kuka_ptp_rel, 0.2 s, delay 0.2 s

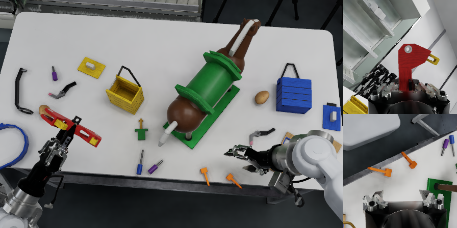R joints 28 13 -72 108 -10 34 -47, 420 -228 60, 15 45 -88, 39 79 48, 79. L joints 89 -61 -51 -126 -82 19 22, 444 218 275, 83 -50 24, -52 -54 66, 26. Camera 184 -41 1081, 35 1 -94, 4 -100 0

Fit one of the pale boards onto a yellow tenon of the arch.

R: PTP_REL {A1 0.77, A2 -0.30, A3 0.01, A4 0.12, A5 -2.10, A6 -1.48, A7 -3.67}
R: GRIP(79.5)
L: GRIP(0.0)
